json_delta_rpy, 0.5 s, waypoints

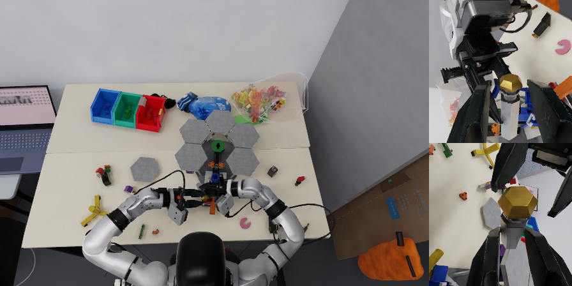R 278 3 216, 9 94 -33, 42 26 87, 20. L 241 8 240, 12 -93 -35, -54 24 -80, 32. Camera -16 -21 1102, 47 -2 -88, -1 -100 1

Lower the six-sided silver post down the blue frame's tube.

{"right": {"position": {"x": -0.2, "y": 0.0, "z": 0.1}, "grip": 0.00}, "left": {"position": {"x": 2.1, "y": -9.3, "z": -3.7}, "rotation": {"roll": 0.1, "pitch": -0.1, "yaw": 0.3}, "grip": 0.35}}
